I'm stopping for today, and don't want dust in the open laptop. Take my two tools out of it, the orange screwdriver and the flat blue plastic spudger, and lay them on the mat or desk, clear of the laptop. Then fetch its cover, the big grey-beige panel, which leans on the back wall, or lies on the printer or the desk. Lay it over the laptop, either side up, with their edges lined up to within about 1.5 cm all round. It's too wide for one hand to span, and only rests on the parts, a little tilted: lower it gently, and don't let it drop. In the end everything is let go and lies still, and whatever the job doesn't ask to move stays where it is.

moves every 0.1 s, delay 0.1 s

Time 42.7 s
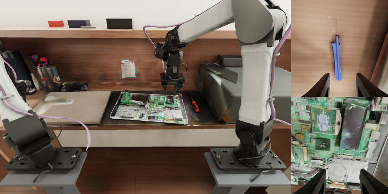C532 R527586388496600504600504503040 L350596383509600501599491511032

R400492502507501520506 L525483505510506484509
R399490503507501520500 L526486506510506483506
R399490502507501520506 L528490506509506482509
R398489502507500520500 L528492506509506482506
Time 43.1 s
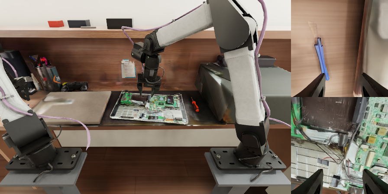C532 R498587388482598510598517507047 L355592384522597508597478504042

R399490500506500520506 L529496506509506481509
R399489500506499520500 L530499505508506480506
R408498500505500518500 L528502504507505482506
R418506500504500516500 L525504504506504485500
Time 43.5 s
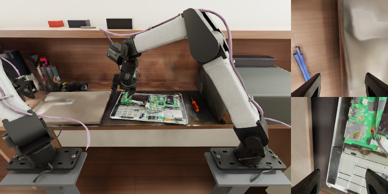C532 R472588388469594515595529510053 L360592386534593513594466498051

R439513500502501511500 L521505503505503489500
R454516501501501508500 L519508501503501492500
R471506502501501507500 L516507500501501493500
R480495501502501506500 L513505500501500494500
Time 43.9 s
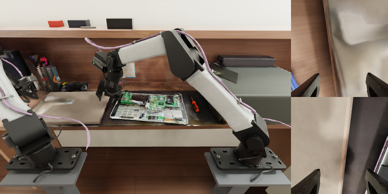C532 R453596388462591517592537512054 L364593387542590515591459493054

R484486500502500506500 L510501502502500495500
R485485500502500506500 L510501502501500495500
R485486500502500506500 L510501501501500496500
R487488499502500506500 L510501501501500496500
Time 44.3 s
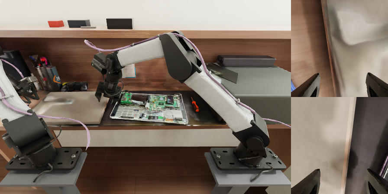C532 R451597388461591517592537511054 L364594386543589515590458493054

R488489499502500505500 L510501501501500496500
R491491499501500504500 L507500501500500497500
R494493499 L504499500
R497495501 L503500499
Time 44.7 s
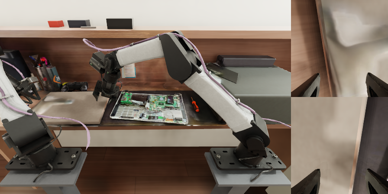C532 R449596388458589518591540512054 L366595387545588516589455493054

R499497501 L502500499
L502500499
hold
hold
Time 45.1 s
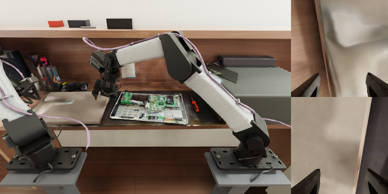C532 R448595388457588519590542512054 L366595387546587517589455493054

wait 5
R502501500
R502501500
hold
R502501499
hold
hold
R501506499 L500505499
R501511498 L500510499
R501515498 L501514499
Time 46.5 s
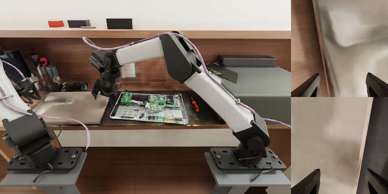C532 R448595388457588518590542512054 L367595386546587516589454493054

R499517499 L500517500
R497513500 L499515501
R495510501 L499512501
R494510500 L501507501
